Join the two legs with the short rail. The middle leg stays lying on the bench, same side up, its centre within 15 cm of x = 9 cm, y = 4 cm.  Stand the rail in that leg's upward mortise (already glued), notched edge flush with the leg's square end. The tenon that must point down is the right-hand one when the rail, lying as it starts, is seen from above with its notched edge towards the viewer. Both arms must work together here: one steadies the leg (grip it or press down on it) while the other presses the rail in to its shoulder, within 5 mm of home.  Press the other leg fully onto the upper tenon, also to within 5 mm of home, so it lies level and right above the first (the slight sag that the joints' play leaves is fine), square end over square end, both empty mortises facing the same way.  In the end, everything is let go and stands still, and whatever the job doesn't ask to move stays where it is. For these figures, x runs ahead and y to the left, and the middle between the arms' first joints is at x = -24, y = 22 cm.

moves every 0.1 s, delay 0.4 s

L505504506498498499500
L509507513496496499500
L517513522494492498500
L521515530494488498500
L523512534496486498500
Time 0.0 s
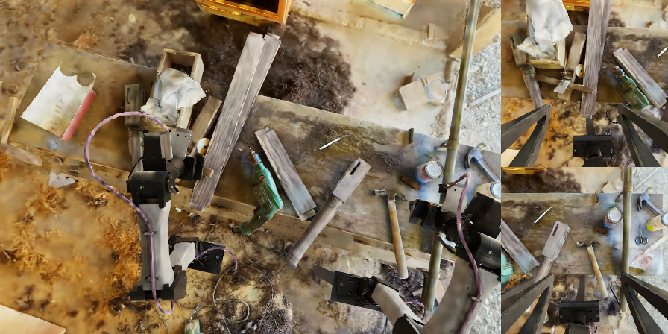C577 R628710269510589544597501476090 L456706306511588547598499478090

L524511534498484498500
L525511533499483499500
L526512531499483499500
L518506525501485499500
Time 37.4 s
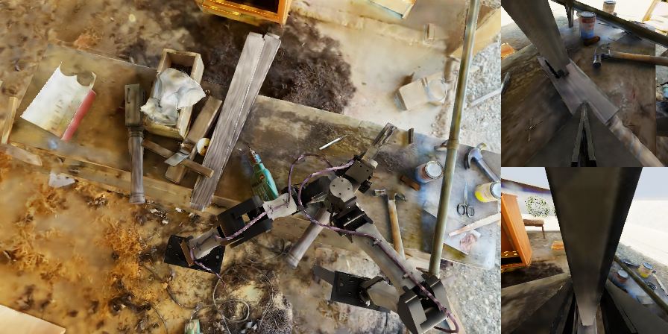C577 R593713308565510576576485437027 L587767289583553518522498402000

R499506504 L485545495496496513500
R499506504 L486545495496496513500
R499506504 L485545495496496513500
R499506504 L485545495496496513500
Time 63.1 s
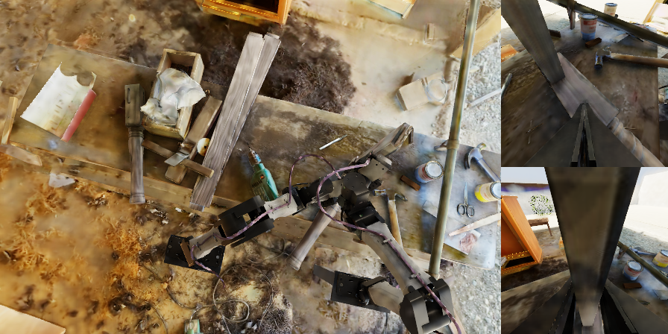C577 R601719311559521578579501439027 L588767290583551519523499403000

L483544493495498514500
L483544493495498514500
L483544493495498514500
L483544493495498514500
R500498501 L487529495496498510500
R500497500 L492515497498499506500
R500496500500500500490 L496504498499500503500
R500494500 L499492500500500501500
R500495500500500500540 L499490500
R500494500500500500540 L499488499
R500494500500500500540 L499481498
R501492500502501501525 L499474499
R500490500503501501520 L500471499
R501488500503501501509 L502469500
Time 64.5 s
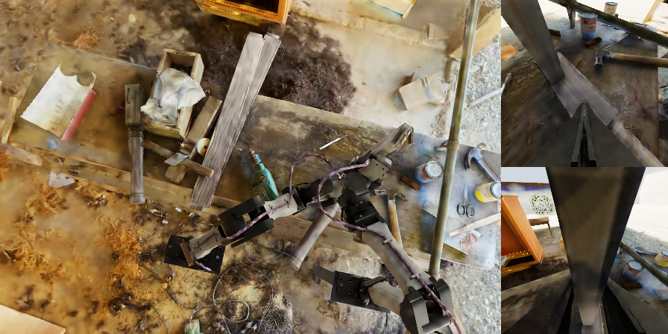C577 R600720311559521578580500440049 L587767290583552519523499403000

R500484499503502501500 L504469501502500496500
R500480498504502501500 L506469503503500495500
R499473497504502502500 L504467504503500494500
R498470495505502502500 L501465505503500493500
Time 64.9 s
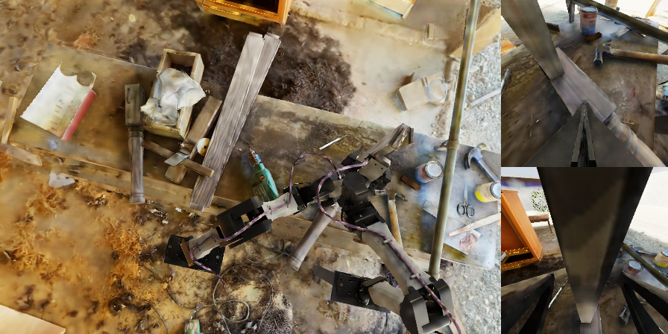C577 R600721311558523578580498441088 L586767289580557518523498403000

R496468494505502502500 L495461508503500493500
R496470493504502501500 L488457513504500493500
R495471489503503501500 L477453519504499492500
R494472485503504501500 L469452521505500492500
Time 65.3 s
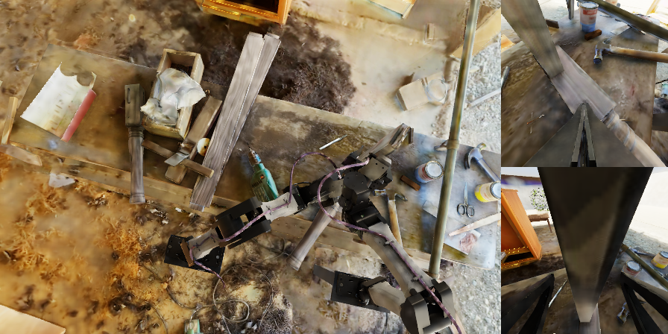C577 R600717310558523578581498441088 L585767289579559517523497403000

R491473480504504501500 L465454520505500493500
R490476476504504502500 L465456518505501493500
R490478475504505502500 L465458516505502493500
R491478474504506502500 L464461514505501494500
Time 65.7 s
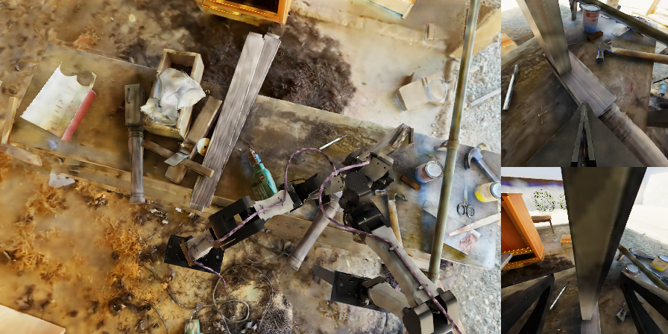C577 R597711308556523579582498443088 L578762293579559517525496403000

R491478474504506501500 L463463513505500494500
R492479473504506501500 L462464512505499495500
R497482479504506501500 L474468508505500495500
R499483480504506501500 L473470507505497495500
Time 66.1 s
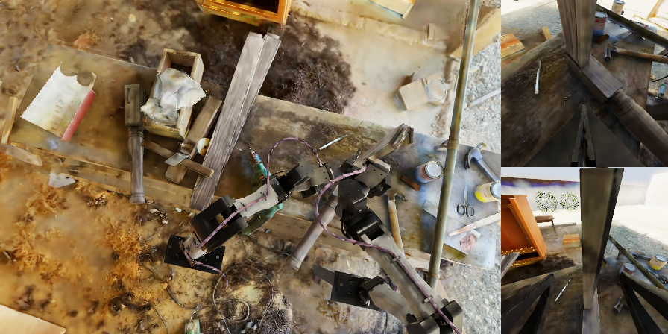C577 R592707303555523580583498444088 L567757298579558518526495404000

R498483480504506501500 L469472505504494496500
R494481477504506501500 L460473506503492497500
R497481481505506501500 L470472508504493496500
R502485485505506500500 L470471510504491496540
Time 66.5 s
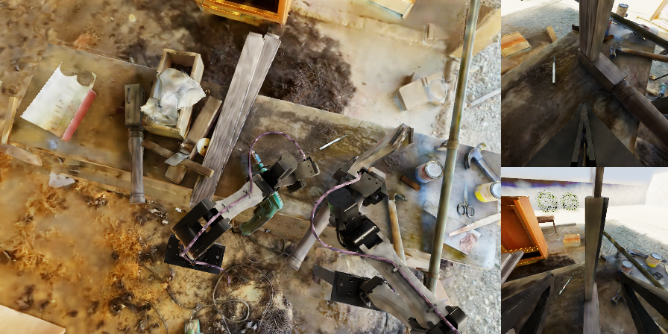C577 R587704297555523580583498444088 L555752302579558521529495404000

R505491489504506499500 L467475509504490497540
R503490490504505500500 L458477509503488498540
R503489492504505500500 L466477510504489497529
R503488494504505501500 L467477510504489498521
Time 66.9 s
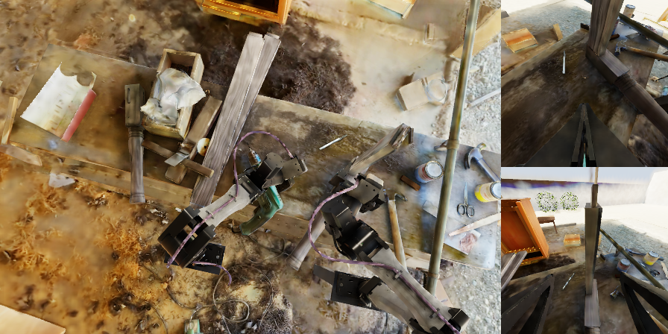C577 R584700292555523580582499443088 L544749303577559525535494407007

R504489496505505500500 L464479510503489498507
R503491497504504500500 L457479511502487499500
R502493497504504499500 L465479509503489498500
R502493497504504499500 L466480508503489499500
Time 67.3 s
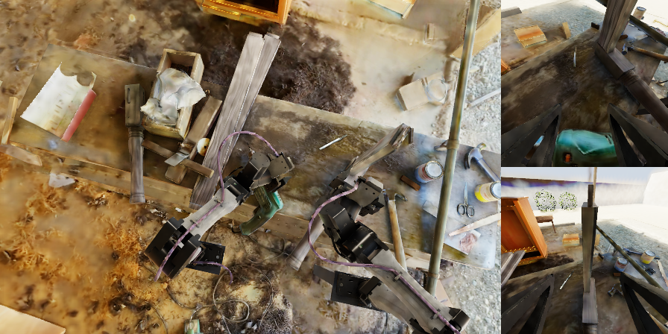C577 R584700290556524579582498442088 L533746304574559532544494410064

R502493498504503499500 L464482507502489499500
R502492498504504499500 L456482509502487500500
R502493498504503499500 L465483507503489499500
R502492498504504499500 L466483506503490500500
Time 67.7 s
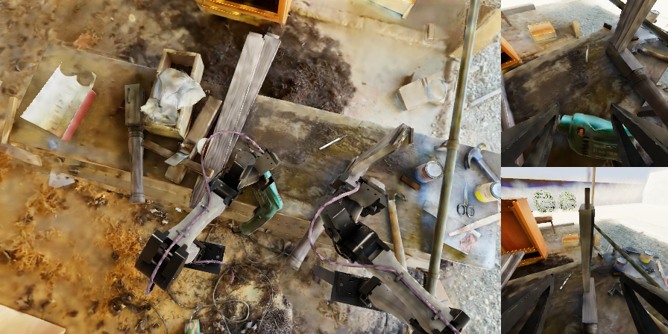C577 R584700290557524579581499442088 L521743307569560539553493416068

R502492499504503499500 L463485506502490500500
R502492499504503499500 L455484508502488501500
R502492499504503500500 L466484505503491500500
R502492498504504500500 L468483503503493500500
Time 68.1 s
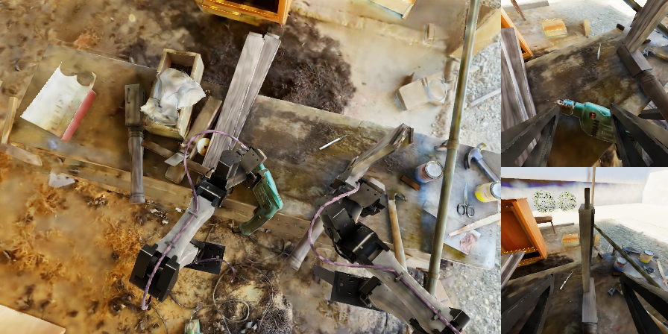C577 R584700290557524579581499442088 L510741309564562545563492422068

R502492498504504500500 L467483503503493500500
R502492499504503500500 L459480506504490501500
R501492499504503499500 L470479505505493500500
R501492499504503499500 L470477506506494500500
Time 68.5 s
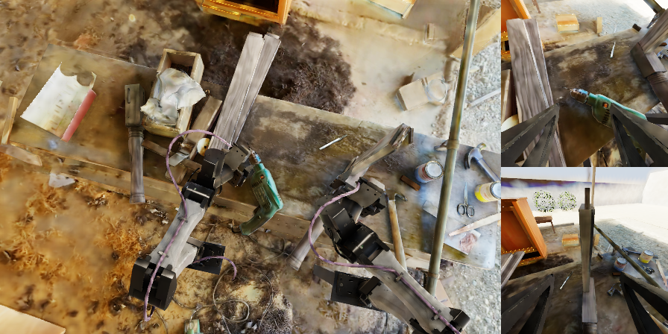C577 R584700290557524579581499442088 L497739311556565551572491431068

R501492499504503499500 L467474508506493500500
R501492499504503499500 L460471511506491501500
R501492499505503499500 L471470509508494501500
R501492499505503499500 L471471508507495501500
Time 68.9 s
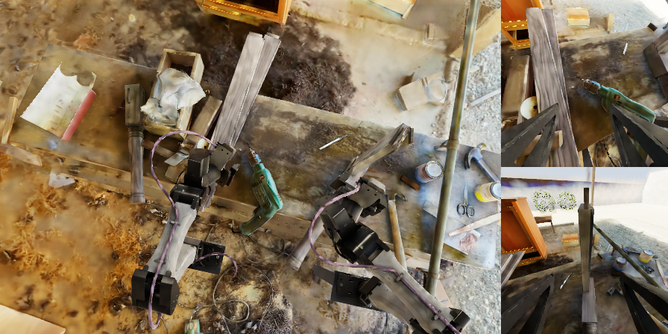C577 R584700290557524579581499442088 L485740312549568554580490440068

R501493499504503499500 L468473507507494502500
R502493499504503499500 L460472509506492502500
R502494498504503499500 L470474508507494502500
R502494498504503499500 L470476508506495502500
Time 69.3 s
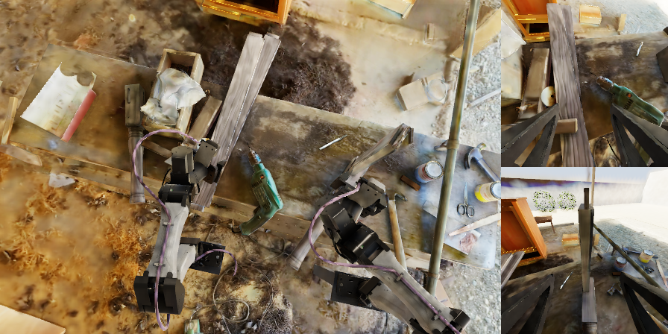C577 R584700290557524579581499442088 L473738314542570558586490450068

R502494498504503499500 L467478509505494503500
R502494498504504499500 L459476511505491503500
R502494498504503499500 L469477509506494503500
R502494498504503499500 L469478508505494503500
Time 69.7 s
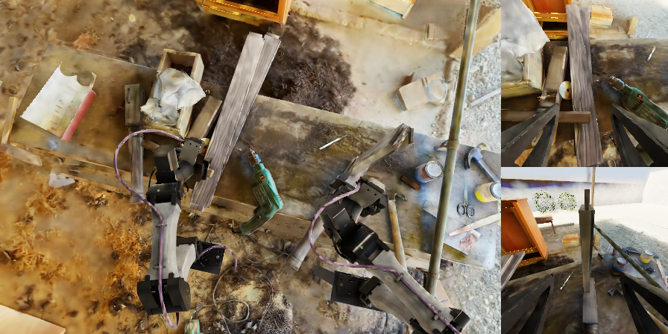C577 R584699290557524579581500442088 L462734316535570562591490459068

R502494498504503499500 L467478509505494503500
R502494498504503499500 L458476511504492504500
R502494498503503499500 L468477509505494504500
R502494498503503499500 L468478508505494504500
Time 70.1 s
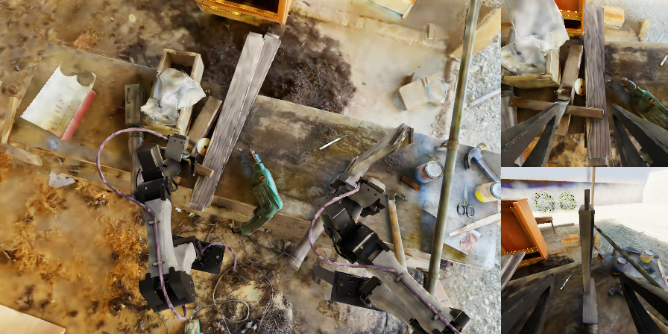C577 R584699290557524579581500442088 L450732317528572564595491469068

R503494498503503499500 L465479508505493505500
R502494498503503499500 L456477510504491505500
R502494498503503499500 L465478509505493505500
R502494498503503499500 L465478509504493506500
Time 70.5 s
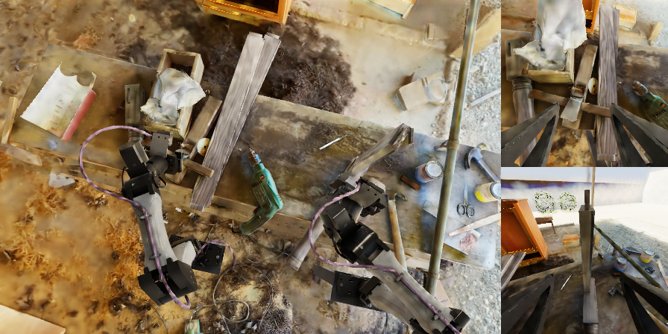C577 R584699290557523579581500442088 L439730319521573564597491478068

R502494498503503499500 L463479508503492506500
R502494498503503499500 L453477509503490506500
R502494498503503499500 L461479507503491507500
R502494499503503499500 L461481506503491507500
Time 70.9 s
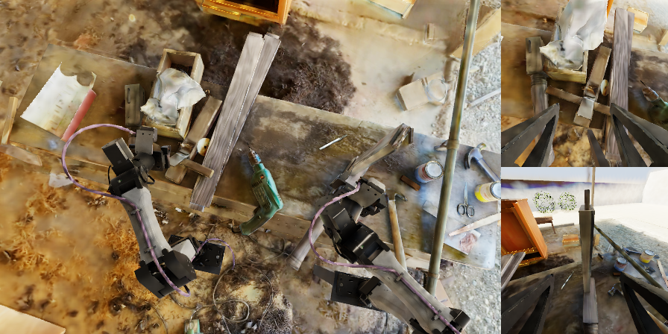C577 R584699290557524579581500442088 L428728321515574565599492487068

R502494499503503499500 L460483507502491507500
R501495499503503500500 L452482508502489507500
R501495499503503500500 L453495508502490507500
R501495499503503500500 L459507507503492507500
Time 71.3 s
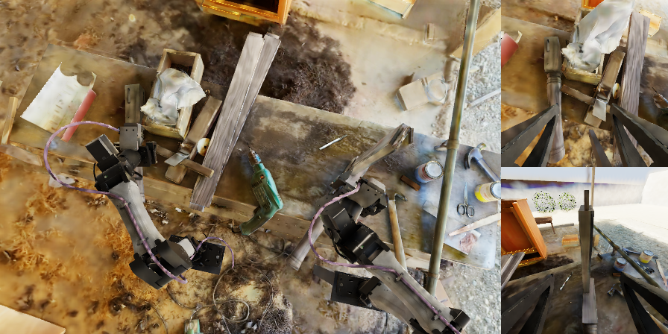C577 R584699290557523579581499441088 L416726323508576565600493497068

R501494500503502500500 L471506506503495506500
R501494500503502499500 L476514507504497507500
R500494500503502499500 L479521507505498507500
R500494500503502500500 L480524507505499507500
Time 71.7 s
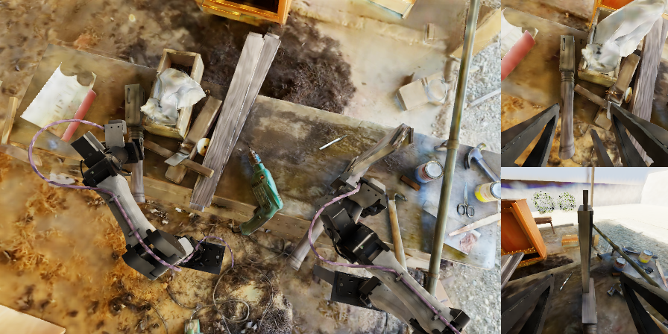C577 R584699289557523578581499441088 L405727325500577563600494507068

R501494500503502500500 L478527508505499507500
R501494500504502500500 L477522510507500508500
R501494500504502500500 L478519511507500508500
R501494500503502500500 L482509510507500508500
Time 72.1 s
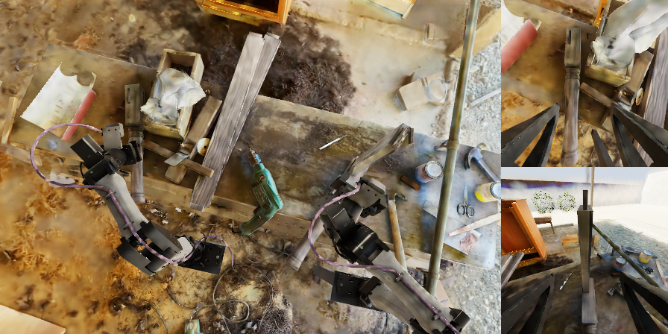C577 R584699289558523578581499441088 L400736325499579562599494510068

R501495499503503499500 L484504511508501507500
R501495499503503499500 L485501510508501507500
R501495499503503499500 L485502509507501506500
R501495499503502499500 L488503508506501506500
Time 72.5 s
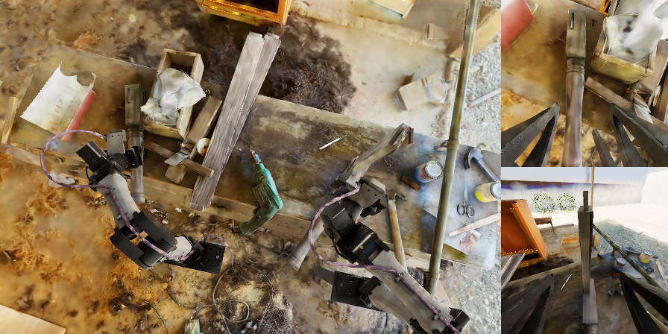C577 R584699290557523579581500441088 L397748325498580561599494511068

R501496499502502499500 L490500508506501506500
R501496499502502499500 L491499507506501505500
R501496499503502500500 L490498507505501505500
R501496499503502500500 L490498506505501505500
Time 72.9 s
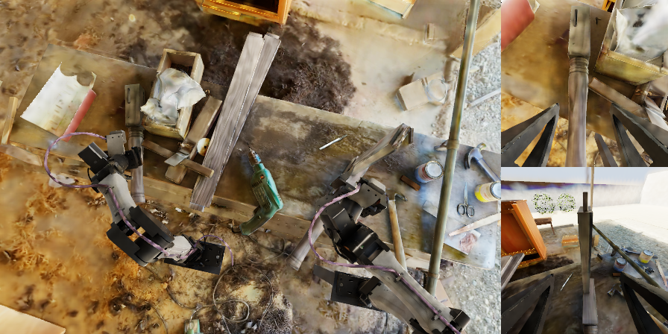C577 R584699290558523579581500441088 L394753326497578562599495511068

R501496499503502500500 L491499506505501505500
R501496499502502500500 L492496506505501505500
R501496499502502500500 L492494506505501504500
R501496499502502499500 L493492505505500504500
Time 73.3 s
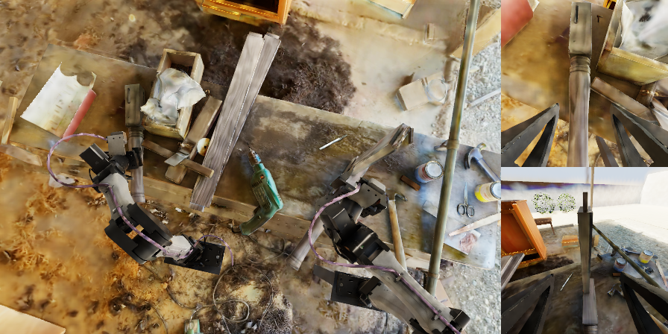C577 R584699290558522579581500441088 L393756326497578562599496511068

R501496499502502499500 L493491505505500504500
R501496500502502499500 L493490505505500504500
R501496500 L494491505505500504500
R500496500 L494491505505500504500
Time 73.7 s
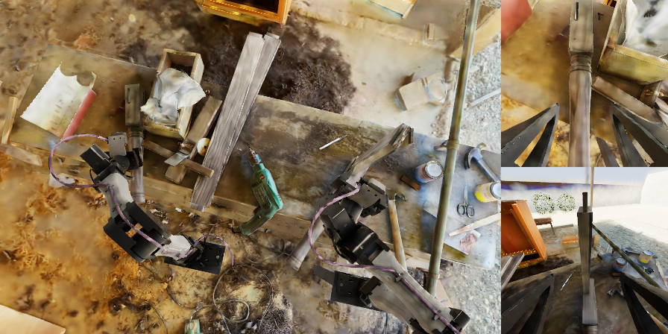C577 R584699289558522578581500441088 L393757326496578562599496511068

R500496500 L494491505505500504500
R500496500 L494491505505500504500
R500496500 L494491504505500504500
R500497500 L495491504504500503500
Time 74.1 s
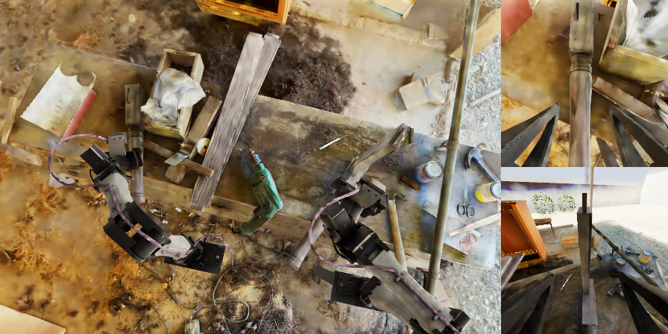C577 R584699289558522578580500441088 L393757327496578563599496511068

R500497500 L495491503504500503500
R500497500 L495491503504501503500
R500498500 L496491503503501503500
R500498500 L496491503503501503500
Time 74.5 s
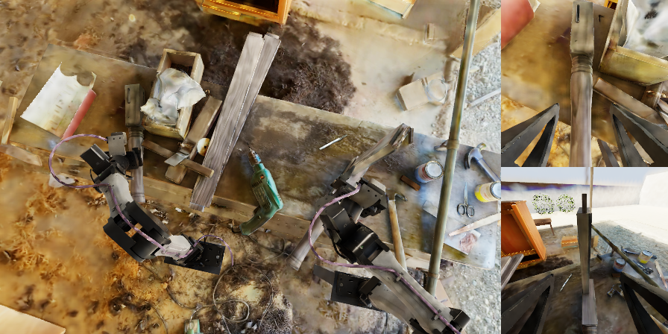C577 R584698289559521578580500440088 L392757327495577563599497511068

L496491504503500503500
L496491503503500503500
L496491503503500503500
L496491503503500503500
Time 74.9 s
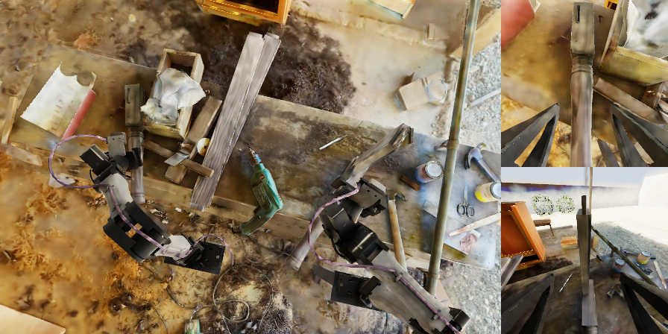C577 R584698289559521578580500440088 L392757327495577564599497511068

L496491503503500503500
L496491504503500503500
L496492503503500503500
L497492503503500502500
L498493502502500502500
L498493502
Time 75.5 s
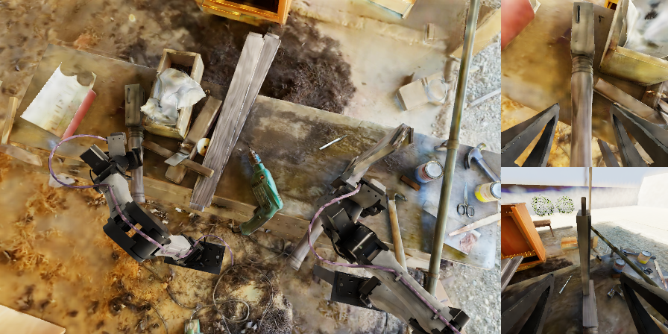C577 R584698289559520578580500439088 L392757327495577564599497511068

L498493502
L498493502
L498493502
L498493502
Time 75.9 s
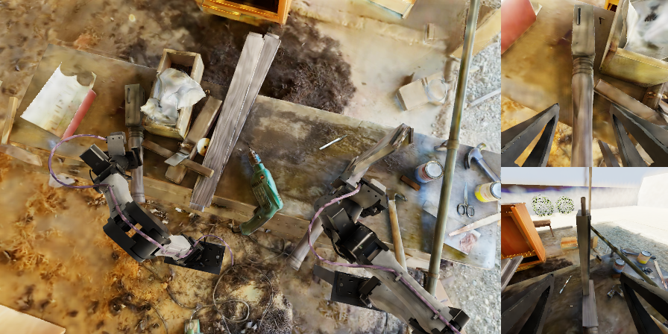C577 R584698289559520578579500439088 L392757327495576564599498511068

L498493502
L498493502
L498494501
L498494501
L498495501
L499496501
L499497501
L499497501
L499497501
L499497501
L499497501
L499497500
L499497500
L499498500
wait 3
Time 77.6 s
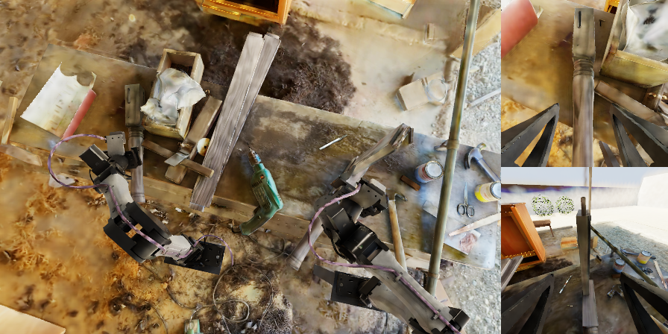C577 R584698289559520578579500439088 L391756328494576565599499511068

L499508501
L498517502501501500500
L498531502
L500544501499502499500
L501548500497502498500
L502543499497502498500
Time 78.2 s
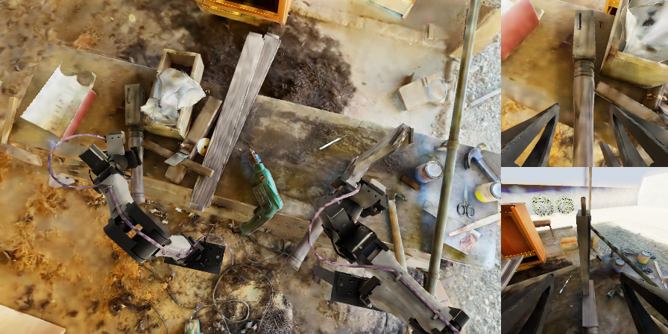C577 R584698289559520578579500439088 L390755328493574567599500511068

L501534500
L502530500
L503529499
L504528497498501497500
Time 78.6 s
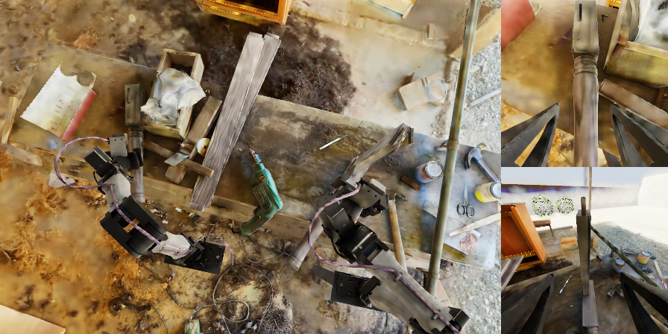C577 R584698289559520578579500439088 L390763329493574566600500510068

L505527496498501497500
L505527496498501497500
L506527495497501497500
L505527495497501497500
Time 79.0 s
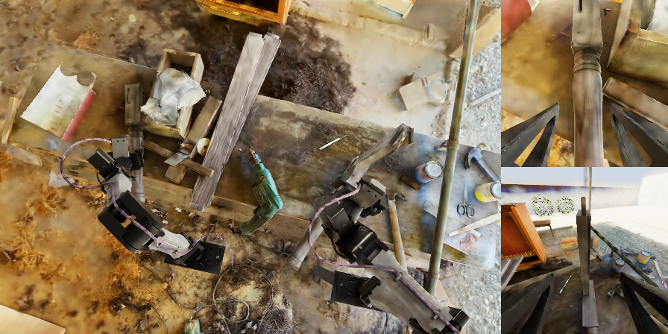C577 R584698289559520578579500439089 L389768330493574567600502509068

L506524495497501497500
L506523494497501497500
L506521494497501496500
L506520494497501496500
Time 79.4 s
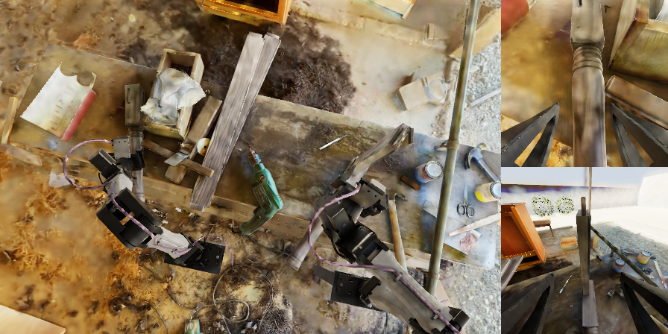C577 R584698289559520578579500439089 L389771330493573568600502509068

L507520494497501496500
L507519494497500496500
L507519494496500496500
L507519493496500496500
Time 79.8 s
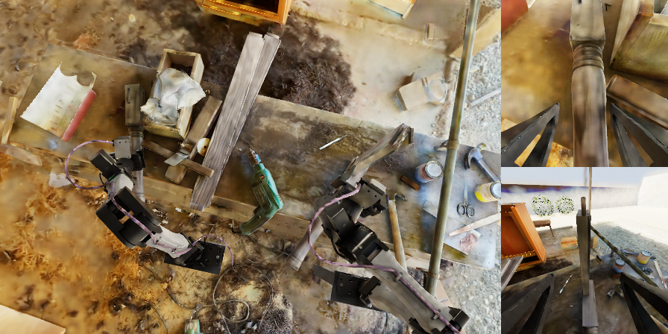C577 R584698289559520578579500439089 L389772330492573568600502509068

L507519493496500496500
L507519493496500496500
L507519493496500496500
L507519493496500496500
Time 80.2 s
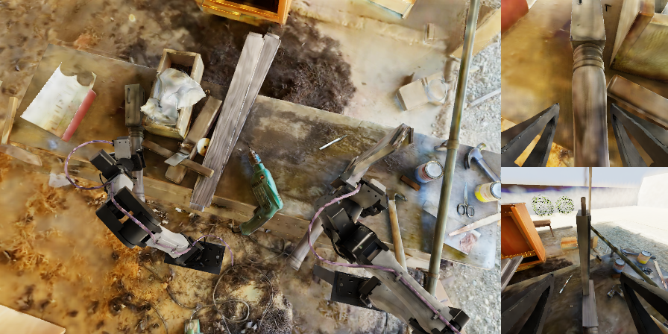C577 R584698289559520578579500439089 L389772330492572568600502509068

L507519493496500496500
L506517494496500496500
L505512496498500497500
L502505499
L501502499
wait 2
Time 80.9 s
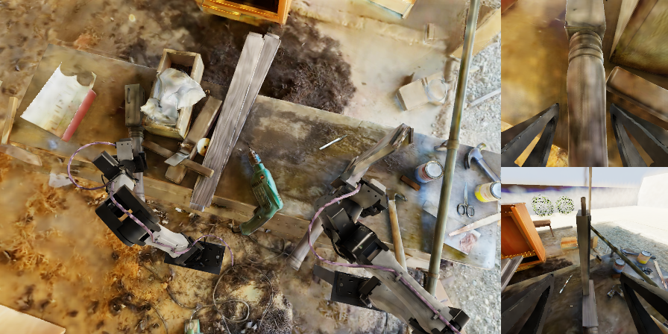C577 R584698289559520578579500439089 L390776329494575566600500508068

L501501500500500500460
L501501500500501500460
L500501500500500500460
L500501500500500500460
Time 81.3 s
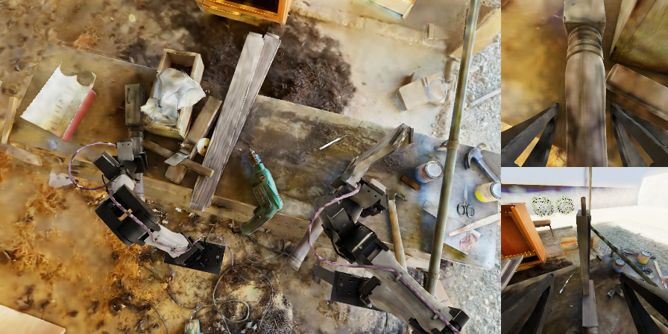C577 R584698289559520578579500439089 L390777329495575566600500508068

L500501500500500500460
L498494503502501501490
L497488507504501502490
L493476513508502505490
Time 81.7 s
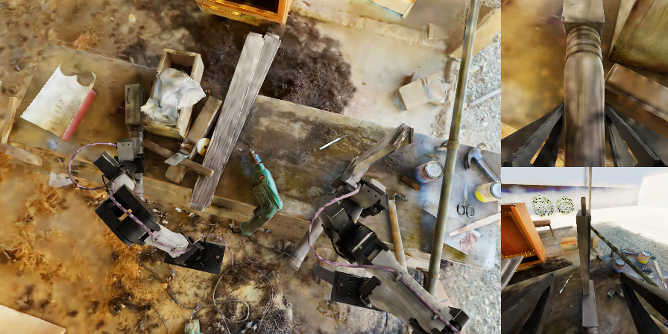C577 R584698289559520578579500439089 L390777329495575566600499508052

L490465519512503507490
L489460521513503508490
L488455524515504509490
L488455523515504508490
L488456523515504508490
L488456523514504508490
L488456523514504508490
L488456523514504509490
L488456523515504509490
L488456523515504509490
L488456523514504508490
L488456523514504508490
L488456523514504508490
L488456523515504509490
L488456523514504508490
L488456523514504508490
L488457523514504508490
L488457523514503508490
L488457523515503509490
L488453523515503508490
L488449522515503508490
L488439521515503508490
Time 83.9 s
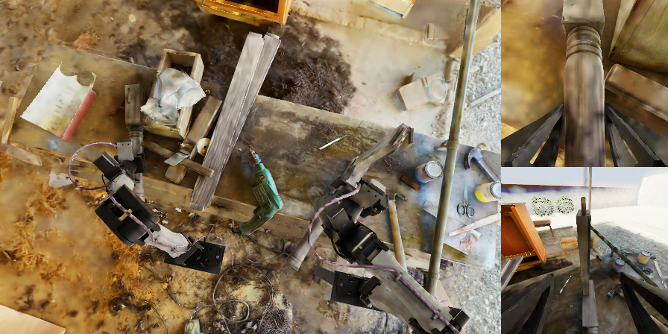C577 R584698289559520578579500439089 L390777329495575566600499508051

L489429520516503508490
L488431521516503508490
L487420522518503509490
L487426525518504509490
L488431525518504510490
L488423524519504509490
L489429523519504509490
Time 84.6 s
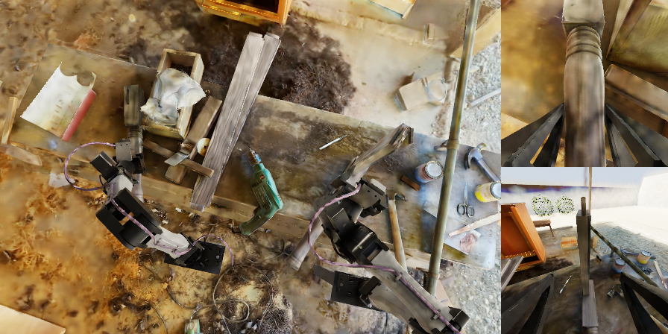C577 R584698289559520578579500439089 L391773327496576565600498509051

L489432524519504509490
L488433525520504510490
L489422524520504509490
L489424524520504509490
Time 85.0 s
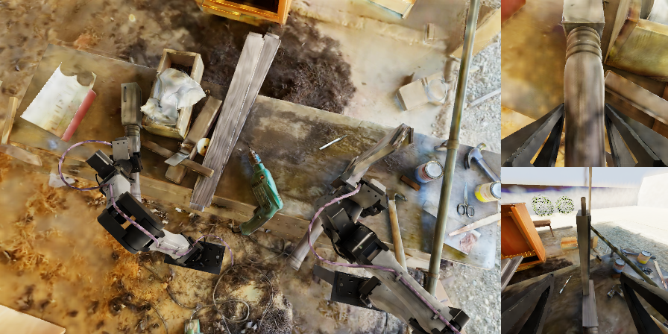C577 R584698289559520578579500439089 L390768327496576564600497509051

L489426525520504510490
L489432527521504511490
L490424524520504509490
L491427523519504509490
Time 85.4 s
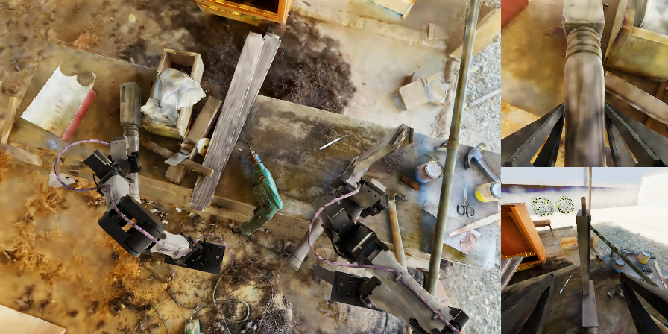C577 R584698289559520578579500439089 L390764326497577564599496510051

L491428523520504509490
L490432524520505510490
L491427523520505510490
L491430523519504510490
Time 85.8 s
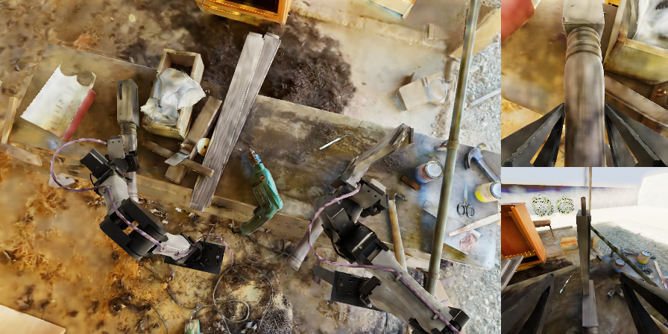C577 R584698289559520578579500439089 L390761326496576565599496510051

L491432523520504510490
L491420522521504510490
L491423522520504510490
L491425522520504511490
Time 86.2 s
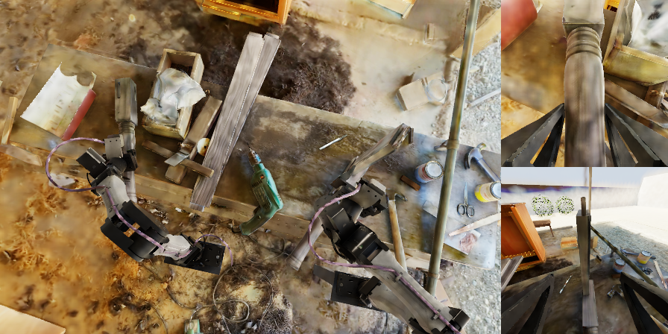C577 R584698289559520578579500439089 L390758326497576565599495511051

L492431523520505511490
L493422521520505510490
L493425520520505509490
L492427520520504510490
